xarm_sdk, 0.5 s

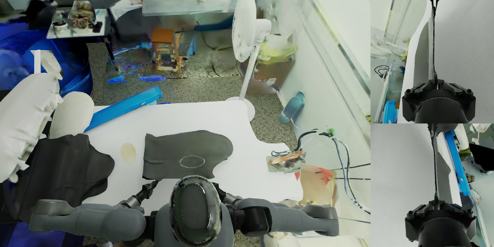R 275 -101 93, 71 56 -42, 52 -2 85, 9. L 298 176 83, 67 -60 -44, -54 2 -84, 8. Camera -104 29 1412, 51 -3 -86, -8 -100 -1
right.set_servo_cartesian([275.1, -101.1, 92.7, 116.2, -17.8, 119.7])
right.set_gripper_position(78)
left.set_servo_cartesian([297.5, 175.6, 83.3, -117.5, -18.3, -123.0])
left.set_gripper_position(65)

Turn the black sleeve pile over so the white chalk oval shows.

right.set_servo_cartesian([267.7, -100.9, 76.3, 116.3, -17.8, 119.8])
right.set_gripper_position(0)
left.set_servo_cartesian([293.3, 175.1, 72.1, -117.1, -18.1, -123.1])
left.set_gripper_position(0)
